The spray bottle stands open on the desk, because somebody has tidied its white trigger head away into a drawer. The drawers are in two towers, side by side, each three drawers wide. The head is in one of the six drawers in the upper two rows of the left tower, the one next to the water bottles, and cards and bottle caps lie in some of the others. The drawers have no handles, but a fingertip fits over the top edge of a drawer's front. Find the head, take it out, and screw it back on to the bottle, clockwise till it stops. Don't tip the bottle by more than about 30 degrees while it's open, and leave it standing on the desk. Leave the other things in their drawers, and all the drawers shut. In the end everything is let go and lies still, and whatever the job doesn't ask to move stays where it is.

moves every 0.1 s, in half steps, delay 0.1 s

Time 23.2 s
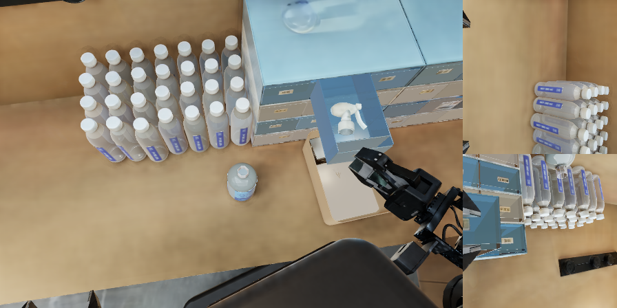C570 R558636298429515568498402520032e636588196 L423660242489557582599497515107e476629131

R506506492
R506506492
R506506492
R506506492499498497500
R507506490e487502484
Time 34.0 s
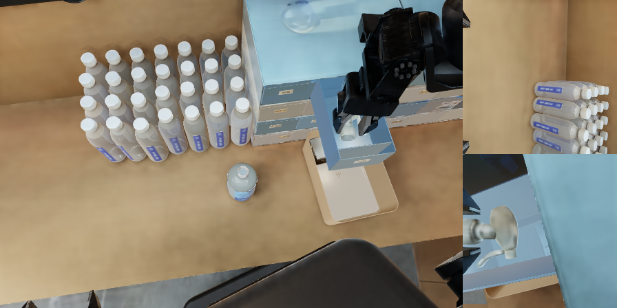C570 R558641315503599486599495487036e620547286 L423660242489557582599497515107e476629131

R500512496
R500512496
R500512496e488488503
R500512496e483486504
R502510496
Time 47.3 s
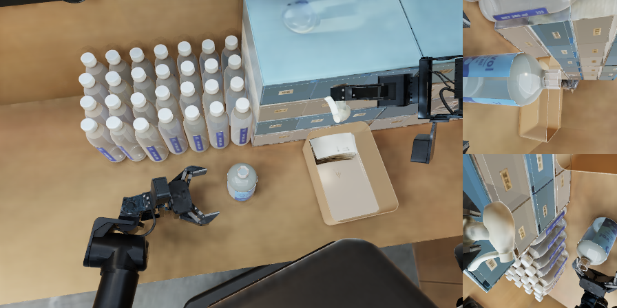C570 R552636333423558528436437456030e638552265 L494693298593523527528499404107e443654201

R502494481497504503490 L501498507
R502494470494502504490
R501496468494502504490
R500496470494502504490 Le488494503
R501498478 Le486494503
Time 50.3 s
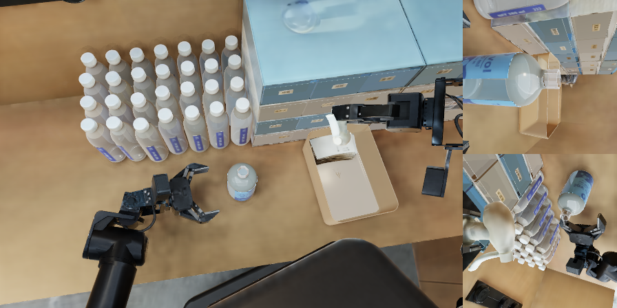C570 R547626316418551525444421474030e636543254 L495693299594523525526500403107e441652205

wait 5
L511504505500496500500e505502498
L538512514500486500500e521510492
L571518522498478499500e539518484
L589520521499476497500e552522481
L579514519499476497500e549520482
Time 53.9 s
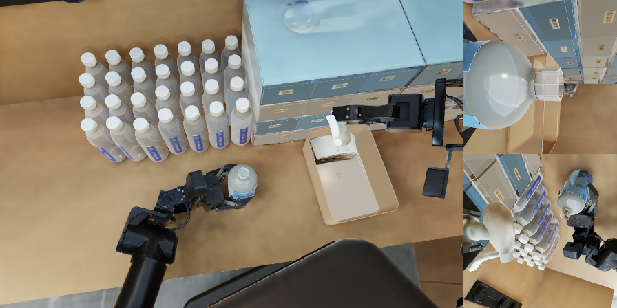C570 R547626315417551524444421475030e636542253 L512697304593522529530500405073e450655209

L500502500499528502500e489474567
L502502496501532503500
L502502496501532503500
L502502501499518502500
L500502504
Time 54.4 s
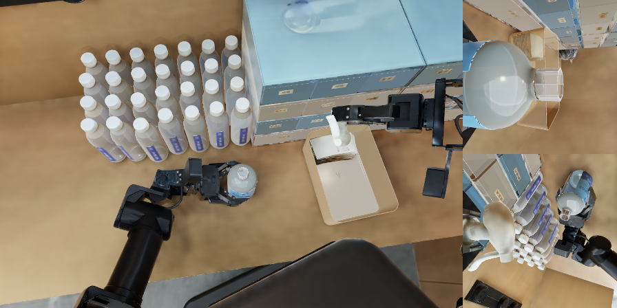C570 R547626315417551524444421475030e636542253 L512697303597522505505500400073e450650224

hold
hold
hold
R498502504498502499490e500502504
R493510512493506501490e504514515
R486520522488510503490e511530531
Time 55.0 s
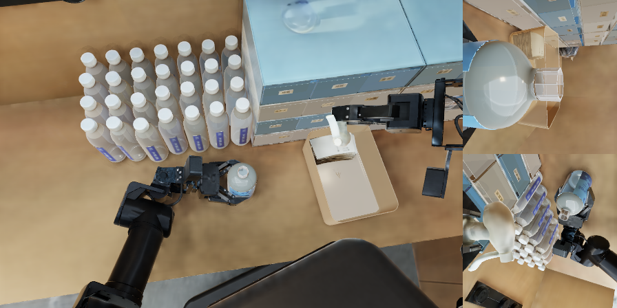C570 R547626315418551525444421476030e636544255 L512697303597522504504500400073e451649225

R479532533481516505490e515548546
R473542538471520507490e517564557
R464554537464522508490e515582565
R458566532457522510490e513598566
R449574522447522512490e507614564
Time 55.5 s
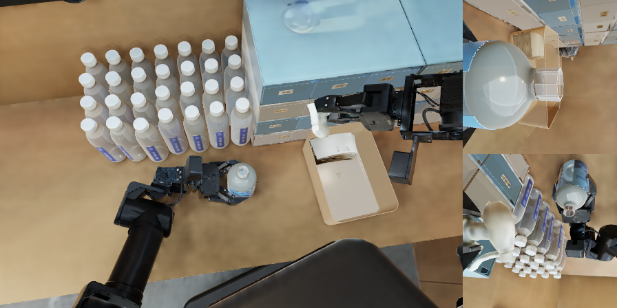C570 R541637324420554525445416507030e639558266 L512697303597522504504500400073e451649225

R444580509438522512490e501626557
R437580490433518515490e493636547
R430576474427514517490e485642535
R426568459425512518490e475644522
R422550453425506522490e468642508
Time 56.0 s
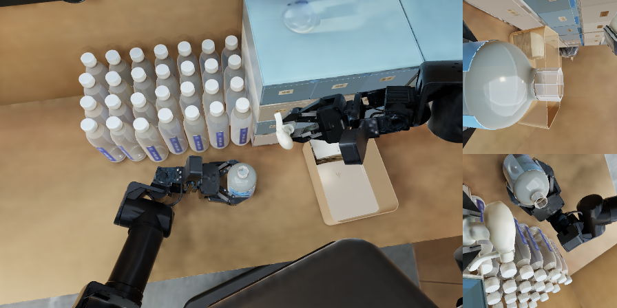C570 R527656322417556505459434563030e638590278 L512697303597522504504500400073e451649225

R431542444422504525490e465638491
R435530439425500527490e459628480
R439512443433498528490e458614471
R447502451440498528490e458600467
R458494460447498527490e460582465
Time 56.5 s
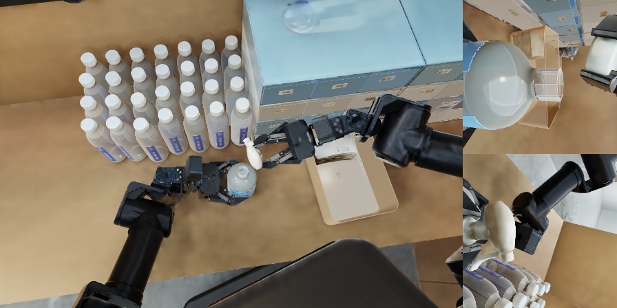C570 R510663307408529475468478592030e629620275 L512697303597522504504500400073e451649225

R469492471457498523490e466564468
R480494481471500518490e474546474
R489496491483500510490e484528482
R495498496491500505490e492512492
hold
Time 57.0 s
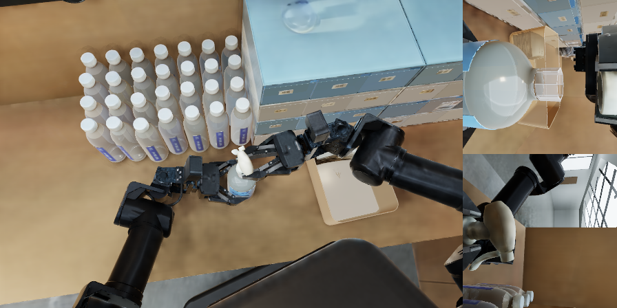C570 R505661301405507468468500595030e622633269 L512697303597522504504500400073e451649225

hold
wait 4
R499508502
R500518504501500498490
R499520502
R499516502
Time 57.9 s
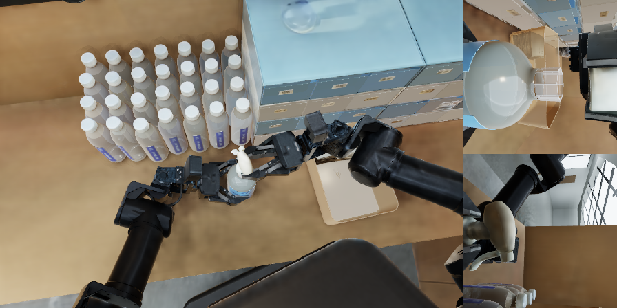C570 R504663302405507469469501595030e621634269 L512697303597522504504500400073e451649225

R500516500503498499490
R500512500
R500510500
R500512500
R500512500
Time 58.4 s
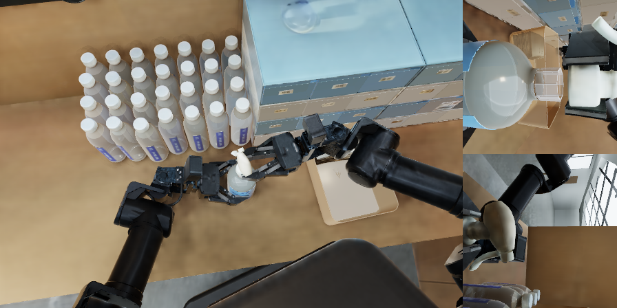C570 R505667302405507469469500595030e620636269 L512697303597522504504500400073e451649226

R498510499
R498508499
R500510500
R499510497
R499508497
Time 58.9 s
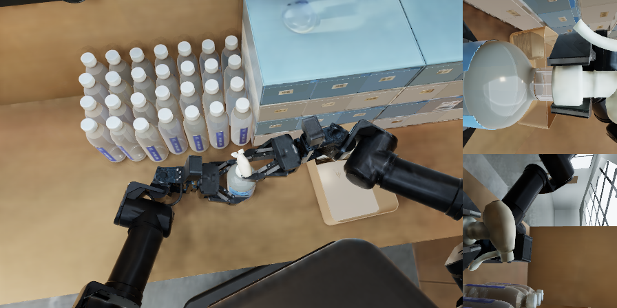C570 R505669302405507469468501595030e618637268 L512697303597522504504500400073e451649226

R498508499
R498508499
R499508497
R499510497
R499512497
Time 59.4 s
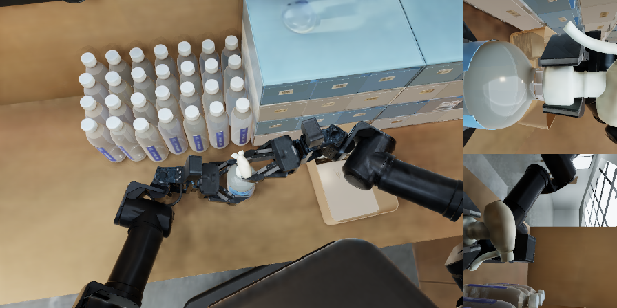C570 R504670302405507468468500595030e617638268 L512697303597522504504500400073e451649226

R499514497
R501514498
R501514498
R501514498
R501514498
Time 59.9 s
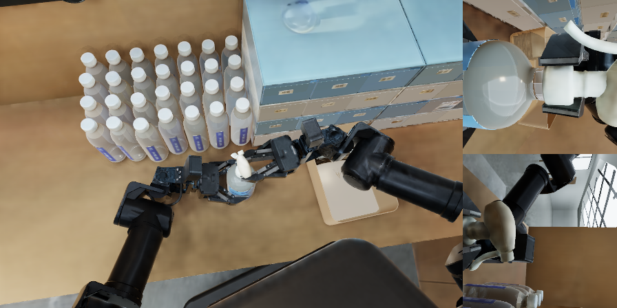C570 R504670302405506468468499595030e617639268 L512697303597523504504500400073e451649226

R501514498
R502514496
R502514496 L503500497
R502514496 L503500497
R502514496 L503500497
R502514496 L503500497
R502514496 L503500497
R502514496
R502514496
R501514498498512495490 L504500502500484500508
R503514499498524495490 L503500503500470500500
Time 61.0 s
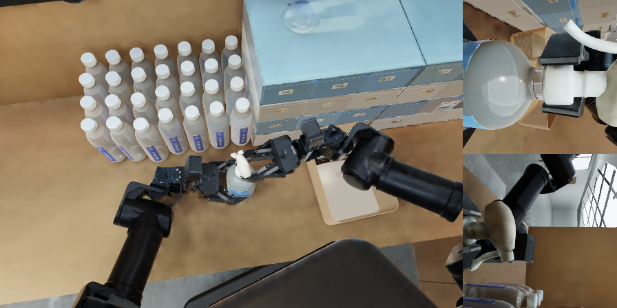C570 R504670303405506470470499595030e617638267 L512697304597523507507500400073e450649224

R505516493498526495490 L503502497501466498500
R508516492498526495490 L499500497501466498500
R507516494498526495490 L498500495499466497500e480512435
R507516494497526497490 L501498494499466497500e483508438
R507516494497526497490 L501500494500468500500
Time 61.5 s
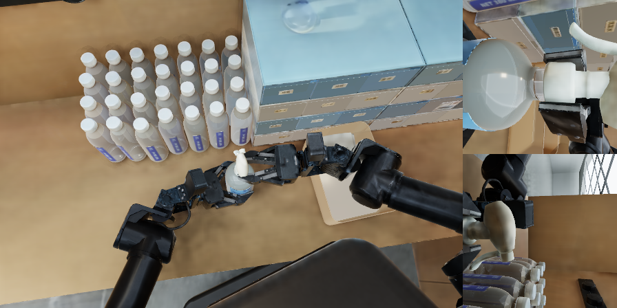C570 R503670303400506494494500600030e623637261 L511697306590523538539500408073e446654208

R506514496499526497490 L502498494500468500500
R505512498499528497490 L502498494499466497500
R504510500497528497490 L500498496499466497500
R503508499497528497490 L500498496499466497500
R502506501499528497490 L499498497501466498500
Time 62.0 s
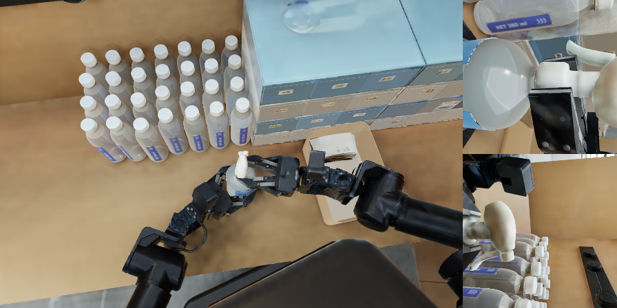C570 R504672303402507519519500598030e626637253 L510697307572523565567501426073e448656194

R503504499500528500490 L499498497501466498500
R504502502500528500490 L499498497499466497500
R504504502498528499490 L499500497499464497500
R503504503498528499490 L499500497499464497500
R503504503498528499490 L499500497499464497500e527502479
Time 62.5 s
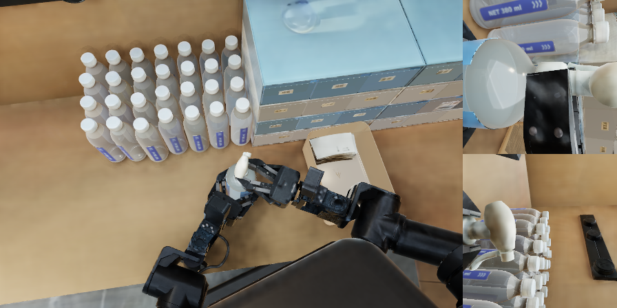C570 R504672304410507543543500590030e625639245 L509697308547522586588501452073e456658184

R503504503498528499490 L499500497499466497500e523502486
R504504502498528499490 L501500498499468497500
R504504502498528499490 L501500498499466497500
R502504501500528500490 L499500497499464497500
R502504501500528500490 L498502499499464497500e531502505
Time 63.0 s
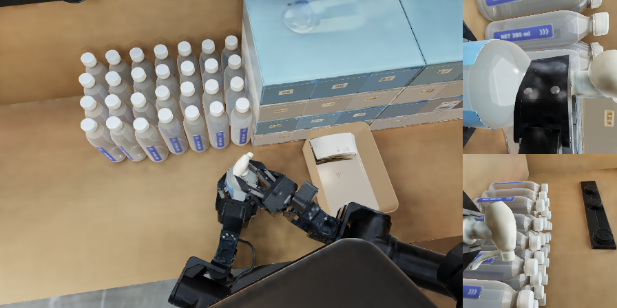C570 R505672304423507564564501577030e621642236 L507697308517522596599501483073e465659180

R502504501498518499490 L501502498499480497500e508502508
R502504501498506499490 L504500500
hold
hold
hold
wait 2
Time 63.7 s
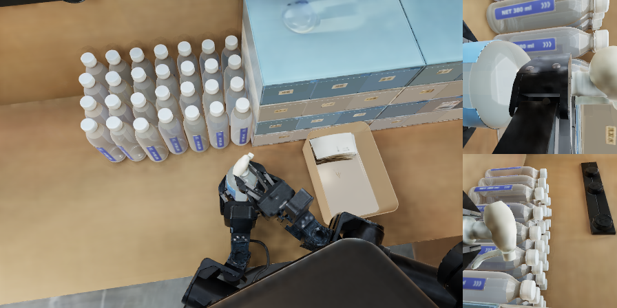C570 R505672304430507571571501570030e618644231 L507697308504523597600500496073e469659181

R500502500501500498514 L502500501500500500534
R500502500501500498506 L502500501500500500534
R500502500498500499505 L497500503502498501525
L494500504502498501507
R500496500 L494498504
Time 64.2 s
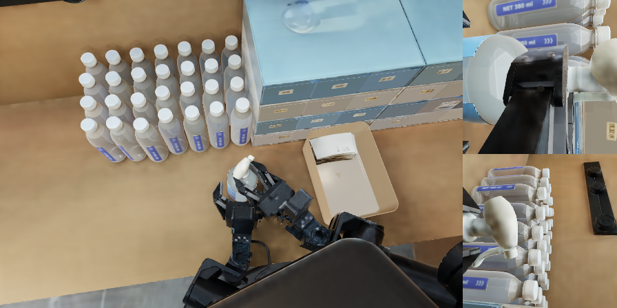C570 R505673304430508571571501570037e618644231 L508697308505523597600500495107e469659181

R500496500 L494496504
L495496502
R507496494 L496496489
R513496486 L497496477
R516498483 L499502467
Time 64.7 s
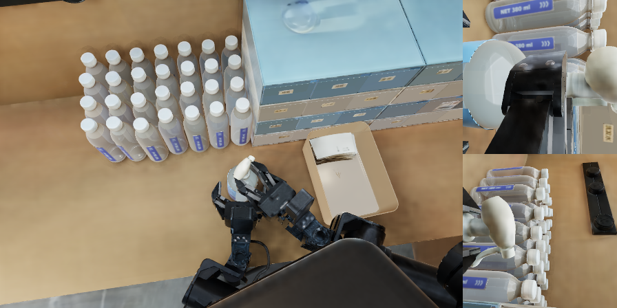C570 R506672304430508571571501570037e619644231 L507696307504522598600500495107e468659180

R516500483 L501502468e469496487
R515500485 L504502471e466496492
R514500487 L504498476
R512500488 L505498478
R510500487 L503502477
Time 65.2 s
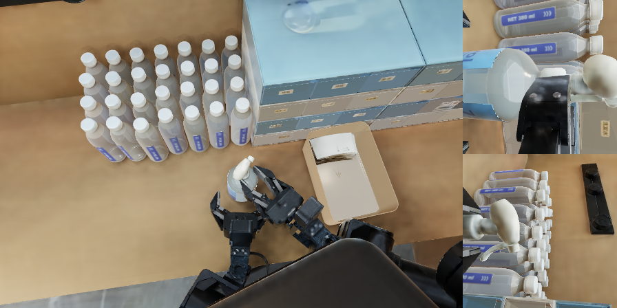C570 R509672300430508571571501570037e622641229 L506696301504522598600500496107e463658176

R508500491 L503502482
R508490492 L502490486e481496494
R508478492 L502480486e476496494
R508474492 L503474488
R508474492 L503472488
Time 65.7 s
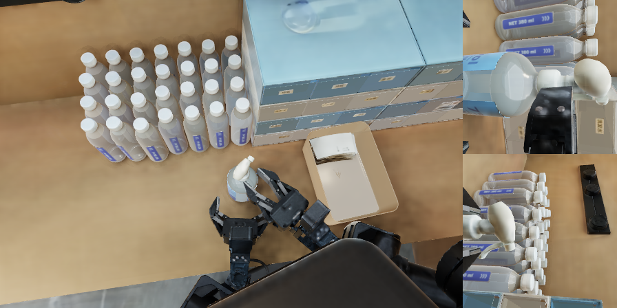C570 R511669298430508571572501570037e625638229 L506693298504522597600500496107e460657174

R506476492 L504476486
R505488493 L505490489
R502498496 L503500493
L503506493
L502506494
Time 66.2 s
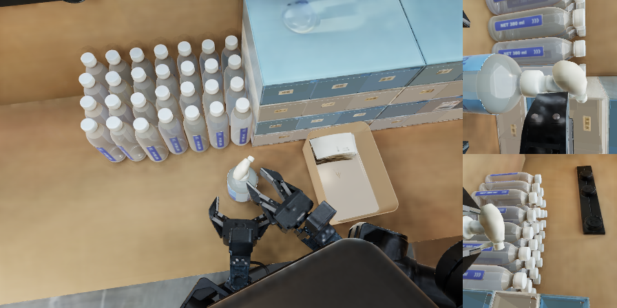C570 R512665297430508571571501570037e627636229 L506689296504521598600500496107e458656172

L504504495
L504504495
L502504496
hold
hold
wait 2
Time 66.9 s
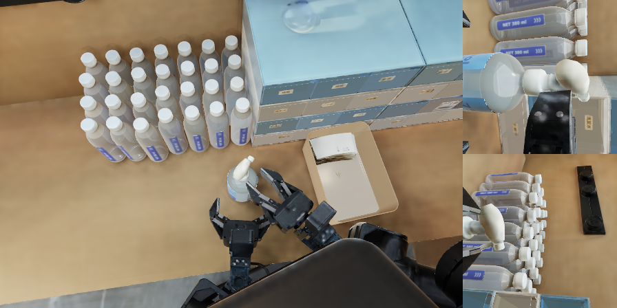C570 R512665297430508571571501570037e627636229 L507689296505522597600500495107e458656172

hold
hold
hold
hold
hold
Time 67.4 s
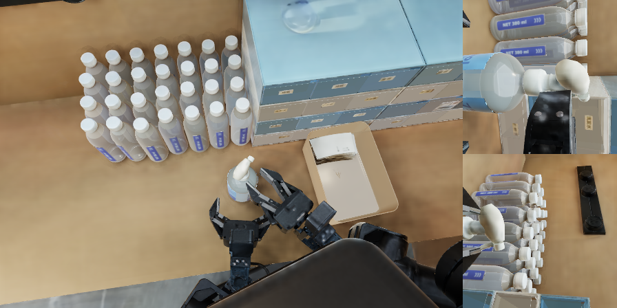C570 R512665297430508571571501570037e627636229 L507689296505522597600500495107e458656172

hold
hold
hold
hold
hold
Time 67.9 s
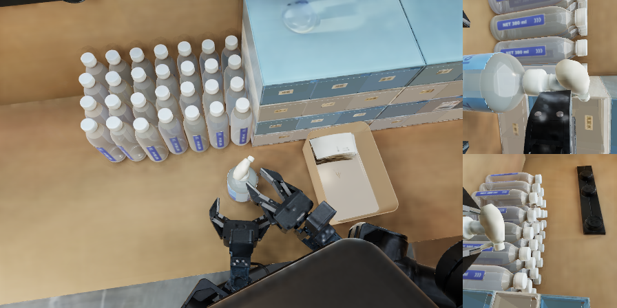C570 R512665297430508571571501570037e627636229 L507689296505522597600500495107e458656172

done
